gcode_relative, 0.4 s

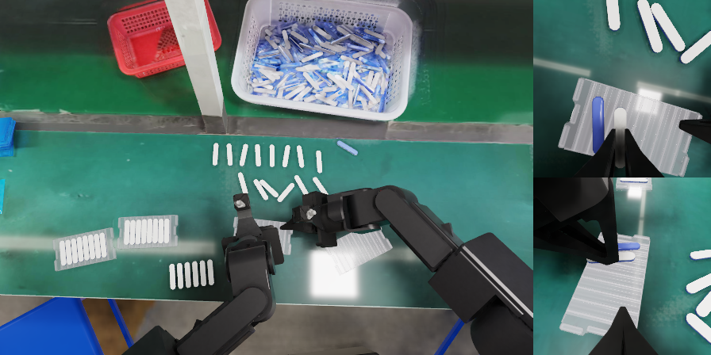R 500 8 18, 0 83 -56, 100 0 1, 0. L 484 71 24, 40 -6 -91, 8 -99 10, 7. Camera 354 59 896, 28 -3 -96, -10 -99 0

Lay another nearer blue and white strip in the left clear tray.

T2 G91 G1 X-0.8 Y-0.3 Z-1.0 A0.3 B0.2 C0.0 S22.3
